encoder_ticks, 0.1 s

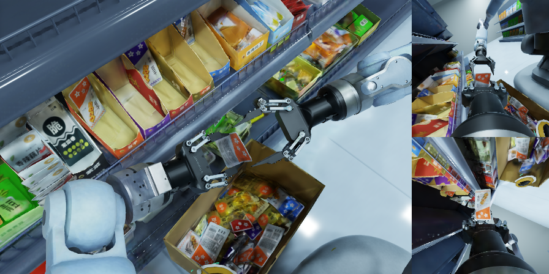R joints -15 29 -53 110 -154 -22 7, 399 29 664, 31 94 -12, -86 23 -45, 76. L joints 25 -40 15 -91 -25 -19 66, 416 38 640, -9 -91 -40, -87 27 -42, 58. Camera 228 291 1179, 38 -37 -85, -69 -72 0
1879,2379,1442,3300,293,1796,2133,76,2330,1587,2222,1017,1761,1831,2804,58

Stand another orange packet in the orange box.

1881,2390,1442,3297,290,1805,2131,76,2330,1587,2222,1017,1761,1831,2804,52
